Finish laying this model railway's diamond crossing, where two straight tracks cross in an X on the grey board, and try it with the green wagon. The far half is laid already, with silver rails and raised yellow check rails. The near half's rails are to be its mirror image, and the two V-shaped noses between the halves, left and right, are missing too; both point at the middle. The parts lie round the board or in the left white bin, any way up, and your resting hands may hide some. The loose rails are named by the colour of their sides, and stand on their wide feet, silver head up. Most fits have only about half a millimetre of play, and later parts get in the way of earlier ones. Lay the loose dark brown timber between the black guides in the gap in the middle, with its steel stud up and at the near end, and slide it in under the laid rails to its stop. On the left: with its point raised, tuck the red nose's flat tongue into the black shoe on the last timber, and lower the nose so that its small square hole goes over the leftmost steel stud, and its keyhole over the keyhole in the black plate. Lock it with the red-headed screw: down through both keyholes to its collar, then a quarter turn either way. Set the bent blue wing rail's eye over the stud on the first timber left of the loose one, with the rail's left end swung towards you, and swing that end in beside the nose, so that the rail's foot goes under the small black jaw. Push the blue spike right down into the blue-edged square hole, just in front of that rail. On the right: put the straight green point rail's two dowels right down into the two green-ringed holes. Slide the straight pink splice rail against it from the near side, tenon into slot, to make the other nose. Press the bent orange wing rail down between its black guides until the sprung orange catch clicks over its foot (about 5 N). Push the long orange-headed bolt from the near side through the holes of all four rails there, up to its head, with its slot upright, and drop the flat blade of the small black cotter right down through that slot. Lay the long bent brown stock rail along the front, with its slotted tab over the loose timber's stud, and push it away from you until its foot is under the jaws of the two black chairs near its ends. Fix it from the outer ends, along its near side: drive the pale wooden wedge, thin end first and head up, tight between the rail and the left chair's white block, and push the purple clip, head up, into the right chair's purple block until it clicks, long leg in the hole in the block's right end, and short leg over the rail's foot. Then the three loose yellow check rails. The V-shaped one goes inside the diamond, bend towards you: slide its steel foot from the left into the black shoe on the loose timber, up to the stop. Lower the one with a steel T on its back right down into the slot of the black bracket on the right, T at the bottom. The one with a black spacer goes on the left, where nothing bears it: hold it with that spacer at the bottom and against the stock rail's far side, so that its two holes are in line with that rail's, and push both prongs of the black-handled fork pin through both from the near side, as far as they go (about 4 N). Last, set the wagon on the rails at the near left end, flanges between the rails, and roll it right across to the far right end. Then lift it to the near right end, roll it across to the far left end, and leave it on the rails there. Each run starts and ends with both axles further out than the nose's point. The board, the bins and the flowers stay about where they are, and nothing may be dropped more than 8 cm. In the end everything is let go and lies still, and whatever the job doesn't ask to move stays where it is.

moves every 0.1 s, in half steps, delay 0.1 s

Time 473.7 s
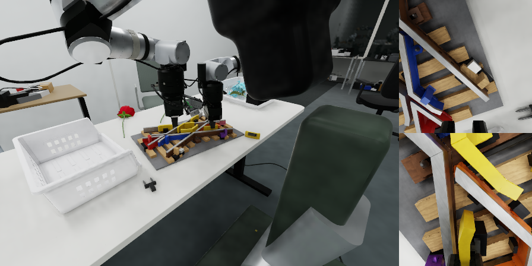C529 R513600440500600499478501598009e569519464 L473578404500600500521500402017e437498355

R500506500
hold
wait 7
R500504500502498498514
R500504500502498498508
hold
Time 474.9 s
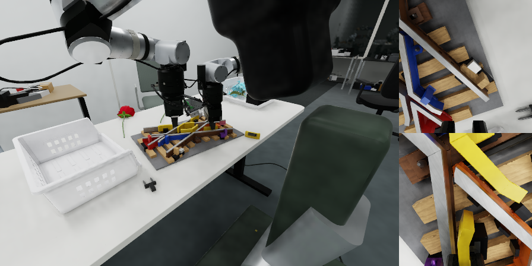C529 R513601440501600500478500597015e569519464 L473578404500600500521500402017e437498355

hold
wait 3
R500472498500500502500
R500442498
R496458502
R496488502
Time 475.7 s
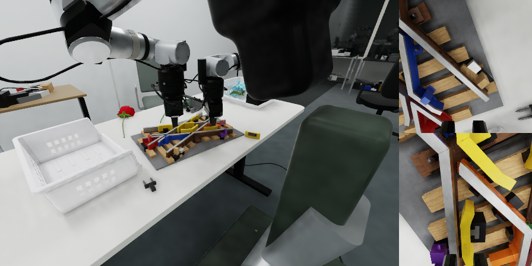C529 R514595439500600500477500597017e569518466 L473578404500600500521500402017e437498354

hold
hold
hold
L498504490500506502513
L495510478500516504513
L495514472500518504507
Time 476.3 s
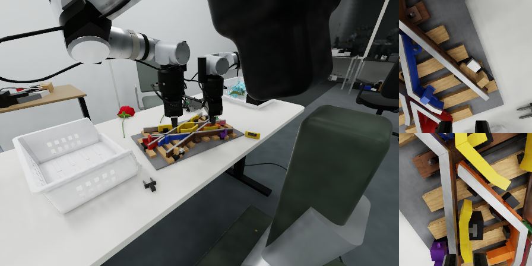C529 R514594440500600500477500597017e569518466 L473578403499600500518500402025e437497354

L493512472500518502500
L493512472500518502500
L493512472502516504500
L497508478500512502500
L497508478500512502500
